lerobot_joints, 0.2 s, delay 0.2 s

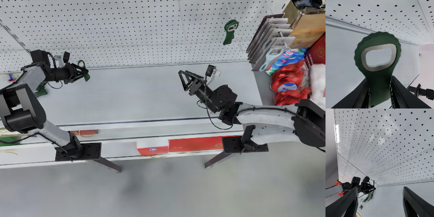R joints 60 69 26 49 21 46, 238 -104 273, 77 62 12, 48 -46 -74, 61. L joints 16 94 60 -36 52 -5, 360 364 132, 42 -70 -58, -2 -64 76, 30. Camera -187 -3 928, 39 -1 -92, -4 -100 -1
{"right_j1.pos": 60.2, "right_j2.pos": 68.9, "right_j3.pos": 26.5, "right_j4.pos": 49.4, "right_j5.pos": 21.2, "right_j6.pos": 45.9, "right_grip.pos": 62, "left_j1.pos": 15.6, "left_j2.pos": 93.6, "left_j3.pos": 60.4, "left_j4.pos": -36.1, "left_j5.pos": 52.0, "left_j6.pos": -5.1, "left_grip.pos": 30}

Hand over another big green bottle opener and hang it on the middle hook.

{"right_j1.pos": 62.2, "right_j2.pos": 73.9, "right_j3.pos": 29.9, "right_j4.pos": 49.6, "right_j5.pos": 16.1, "right_j6.pos": 56.6, "right_grip.pos": 63, "left_j1.pos": 7.6, "left_j2.pos": 87.8, "left_j3.pos": 53.3, "left_j4.pos": -18.2, "left_j5.pos": 59.7, "left_j6.pos": -24.3, "left_grip.pos": 0}
